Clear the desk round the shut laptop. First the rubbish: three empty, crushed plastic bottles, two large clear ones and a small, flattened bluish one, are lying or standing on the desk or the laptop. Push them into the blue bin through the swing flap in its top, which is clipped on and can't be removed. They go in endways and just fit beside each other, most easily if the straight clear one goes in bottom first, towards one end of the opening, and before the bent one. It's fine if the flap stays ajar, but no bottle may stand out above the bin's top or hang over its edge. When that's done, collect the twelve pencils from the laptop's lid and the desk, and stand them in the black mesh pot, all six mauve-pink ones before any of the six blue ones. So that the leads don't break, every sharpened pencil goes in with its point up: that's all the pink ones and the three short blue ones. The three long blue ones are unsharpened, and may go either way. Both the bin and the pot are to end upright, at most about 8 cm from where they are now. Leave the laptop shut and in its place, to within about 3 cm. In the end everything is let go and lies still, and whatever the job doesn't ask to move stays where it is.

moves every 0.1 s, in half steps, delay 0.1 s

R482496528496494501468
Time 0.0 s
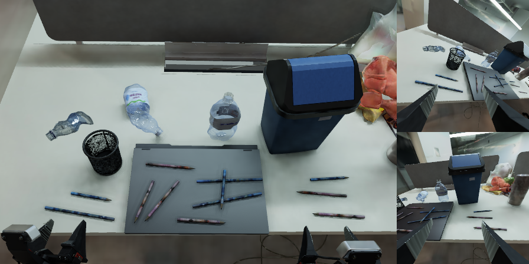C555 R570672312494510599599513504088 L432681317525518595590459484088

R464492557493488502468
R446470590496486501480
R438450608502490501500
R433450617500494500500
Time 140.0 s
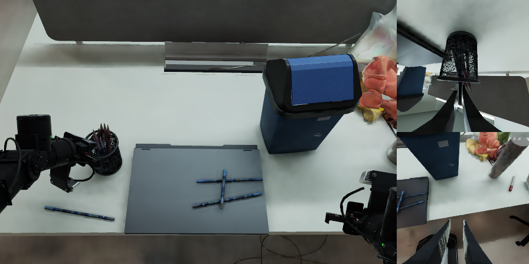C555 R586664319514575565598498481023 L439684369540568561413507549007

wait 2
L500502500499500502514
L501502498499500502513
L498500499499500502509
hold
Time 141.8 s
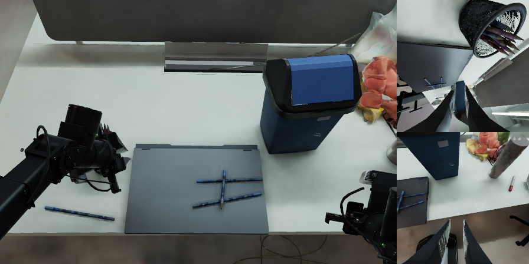C555 R586664319514575565598498481023 L467677354535584542483462591018

L589518469519582557500
L589522469519582557500
L589526469517584554500
L589528469519584555500
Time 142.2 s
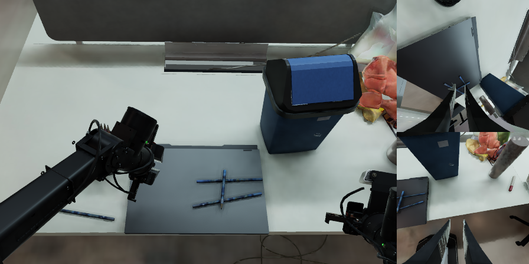C555 R586664319514575565598498481023 L483680349528589535537456582018

L588532471520584553500
L588532471520584553500
L585532472519584555500
L585532472519586555500
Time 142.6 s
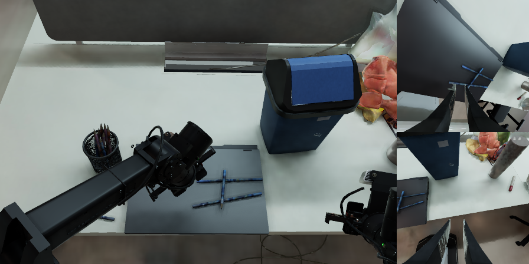C555 R586664319514575565598498481023 L501686344518593533584468543018

L581536473518582553500
L576538475518578553500
L543548485511550535500
L513556494506524519500
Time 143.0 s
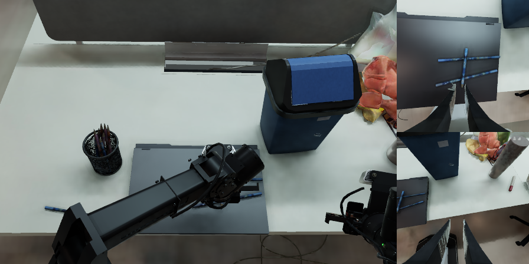C555 R586664319514575565598498481023 L518693338508593536600494493018

L497534503504506508500
L496512511
L497498508
L496498505
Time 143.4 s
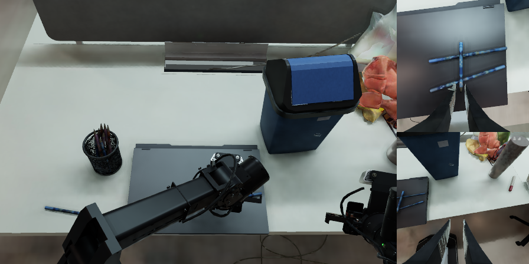C555 R586664319514575565598498481023 L518699339505593536599499487018

hold
hold
hold
hold
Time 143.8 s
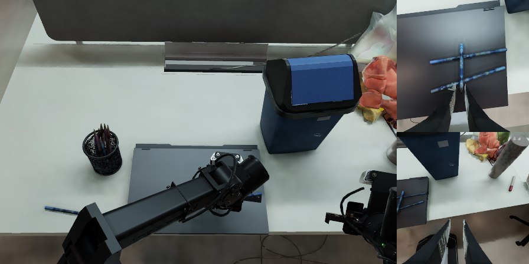C555 R586664319514575565598498481023 L518699339505593537599500487018

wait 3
L505504497500498500500
L508508496500496500500
L506512500
L503516503
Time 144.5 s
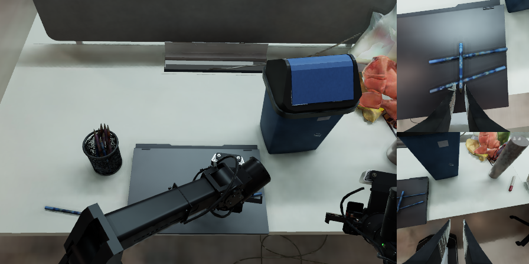C555 R586664319514575565598498481023 L518699338504593537599500487018

L501516509
L499516510
L499518508
L499518508
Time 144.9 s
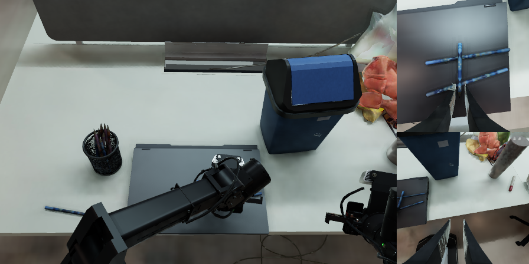C555 R586664319514575565598498481023 L519702340504593538599500488018

L500516506
L499510504
L497508501
L498508499
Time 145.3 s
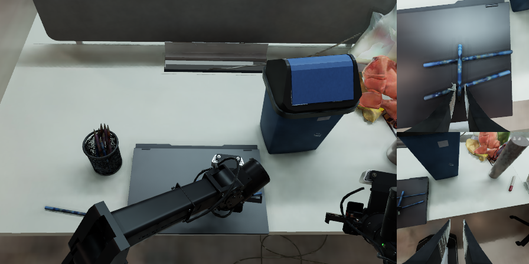C555 R586664319514575565598498481023 L519703340505592538599500489018

L498506499
L499506497
L499506497
L499504497
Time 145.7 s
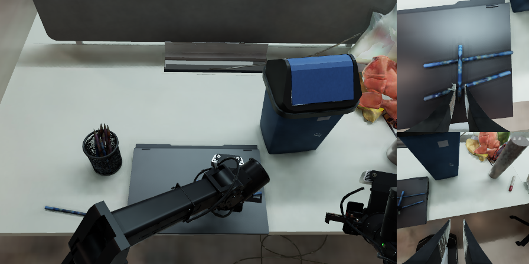C555 R586664319514575565598498481023 L519703341504592538599500489018

L499504497
L499504497
L499504497
L499504497
L499504497
L500500500
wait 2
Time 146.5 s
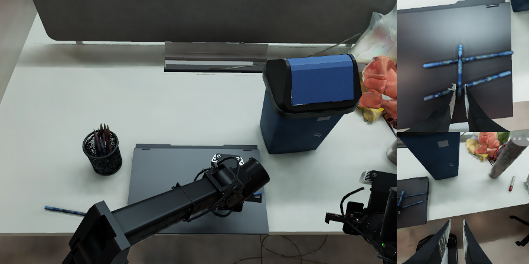C555 R586664319514575565598498481023 L519703341504593538599500489018

hold
hold
L500498500502500501483
L500496500502500501483
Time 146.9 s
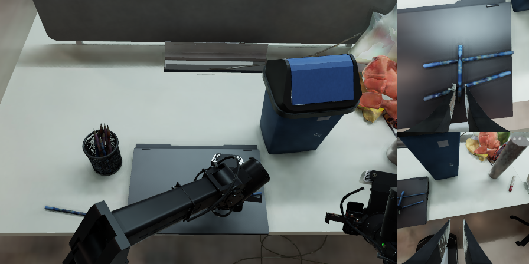C555 R586664319514575565598498481023 L519703341504592538599500489013

L498498499500500500493
L499500497500500500495
L494466500501504503495
L489434501503508503495
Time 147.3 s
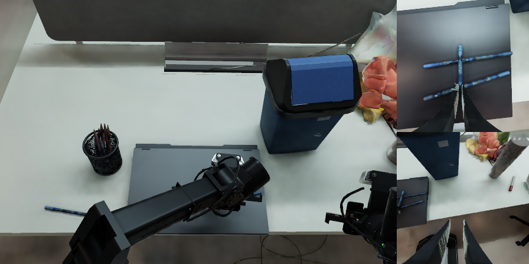C555 R586664319514575565598498481023 L519703341504593538599500489007

L456420517516540520495
L429416535529568533495
L414416549537582546495
L411418558540584551495
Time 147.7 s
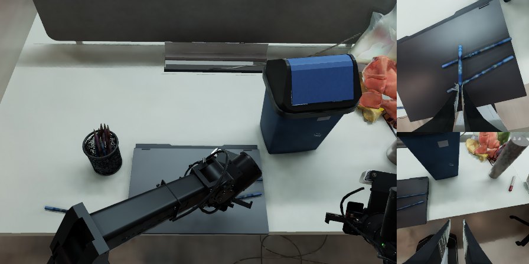C555 R586664319514575565598498481023 L510694341501591541591516461006

L412420555535582558495
L413418553533580564495
L414418549529578569495
L409418550528574573495
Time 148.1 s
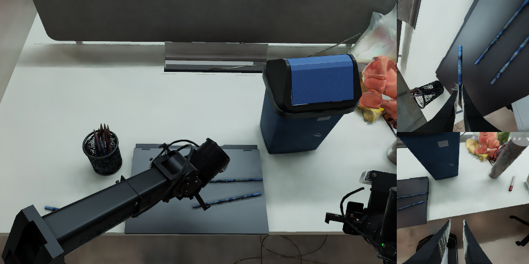C555 R586664319514575565598498481023 L489682351493582557541554427007

L407418549524568578495
L407416549521564583495
L406416548515558587495
L404416548510554590495
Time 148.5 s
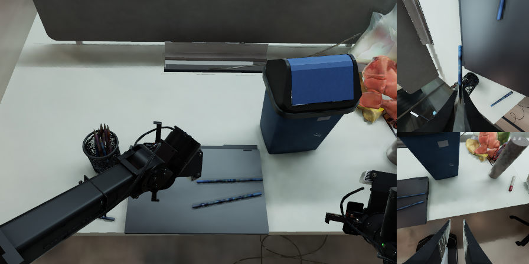C555 R586664319514575565598498481023 L472671359481571568478564426007

L402418545503550592495
L401418543498546594495
L402432539493540597495
L404444539489534595495
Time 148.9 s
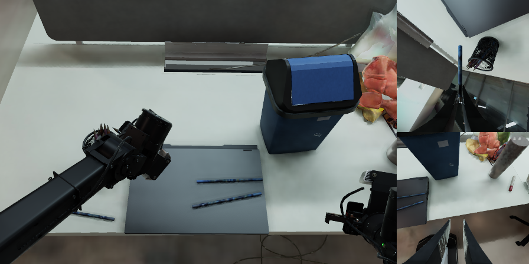C555 R586664319514575565598498481023 L455661366466560572428532439007

L421464533488524578495
L441474524490516560495
L470476513499508534495
L487474508506502515495
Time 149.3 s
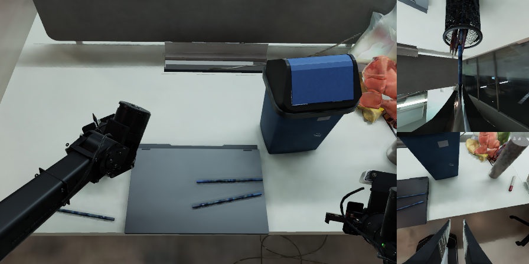C555 R586664319514575565598498481023 L444660370454553571415496448007

L496474505508500503495
L495476503508498501495
L495476503508498501495
L495476503509498499495
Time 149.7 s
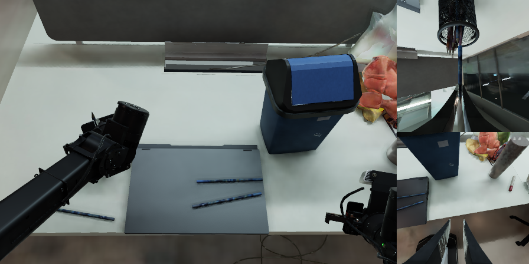C555 R586664319514575565598498481023 L444660371453551572414492450007

L495480503509498499495
L497486501506498500495
L498494499
hold
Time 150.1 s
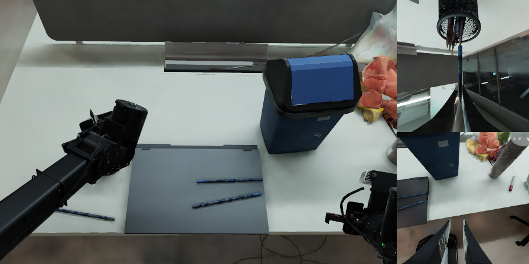C555 R586664319514575565598498481023 L443657371453549573414494449007

hold
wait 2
L500534500
L500568500
L503596503
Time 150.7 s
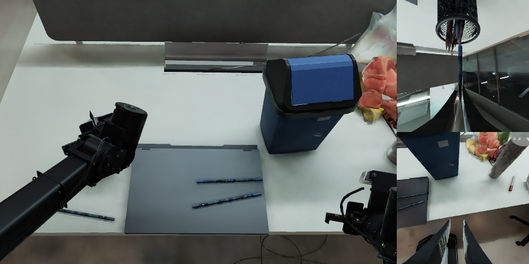C555 R586664319514575565598498481023 L443663370452549573415494448007

L506604508
L506594508
L506578508
L504542506
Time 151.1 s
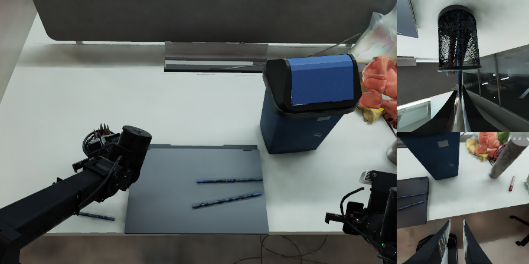C555 R586664319514575565598498481023 L443680371452548573415494448007

L503518505
L503504503
L503504503
L504506501
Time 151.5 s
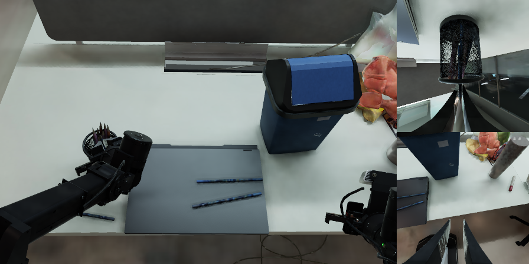C555 R586664319514575565598498481023 L443682371452548574415495448007

L504506501
L504504501
L502504501
hold
